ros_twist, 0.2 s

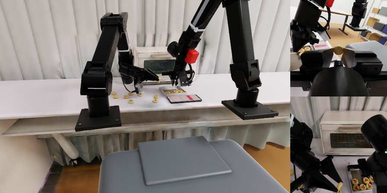R 365 -113 47, 38 5 -92, 11 -99 -1, 16. L 276 2 109, -52 -83 -18, -85 48 23, 25. Camera -470 174 352, 91 -14 -40, -15 -99 0

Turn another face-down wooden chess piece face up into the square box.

right_twist: {linear: {x: -0.077, y: 0.081, z: 0.119}, angular: {x: 0.40, y: 0.52, z: -0.46}}
right_gripper: {position: 0.023}
left_twist: {linear: {x: 0.000, y: 0.000, z: 0.000}, angular: {x: 0.00, y: 0.00, z: 0.00}}
left_gripper: {position: 0.014}
